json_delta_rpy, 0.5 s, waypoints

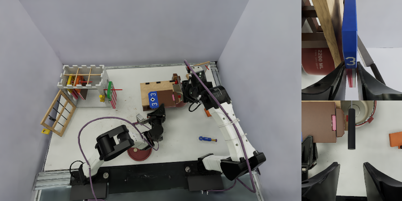R 304 -234 294, 64 2 -77, 4 -100 0, 37. L 334 -106 146, 100 -1 1, -1 0 100, 14. Camera -99 -21 995, 49 -3 -87, -7 -100 -1

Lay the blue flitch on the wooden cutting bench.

{"right": {"position": {"x": 0.0, "y": -0.2, "z": 0.2}, "rotation": {"roll": 0.0, "pitch": 0.0, "yaw": -0.1}, "grip": 0.44}, "left": {"position": {"x": 0.8, "y": -1.3, "z": -4.9}, "rotation": {"roll": 0.9, "pitch": 0.7, "yaw": -0.4}, "grip": 0.00}}
